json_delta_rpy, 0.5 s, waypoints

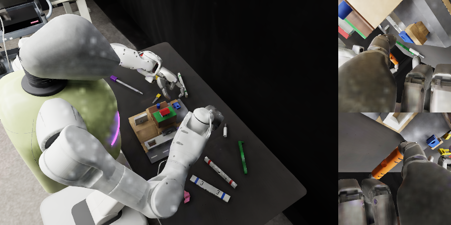R 540 -111 109, 10 33 -94, -99 11 -7, 62, tips -48 -57 204, -46 -130 202, -20 -74 103, 1 -77 96, 20 -84 87. L 499 91 83, -20 -73 -66, 98 -17 -12, 45, tips -49 66 202, -47 120 202, -20 74 102, 0 76 96, 18 82 86. Camera 68 -598 1023, 30 52 -80, 86 -50 0

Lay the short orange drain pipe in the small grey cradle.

{"right": {"position": {"x": -132.9, "y": 43.7, "z": -44.4}, "rotation": {"roll": 1.7, "pitch": 3.1, "yaw": 4.3}, "grip": 0.20}, "left": {"position": {"x": -0.2, "y": 0.0, "z": -0.1}, "grip": 0.51, "thumb": {"thumb_x": 0.1, "thumb_y": 0.3, "thumb_z": -0.1}, "index": {"index_x": 0.2, "index_y": -0.5, "index_z": -0.1}}}
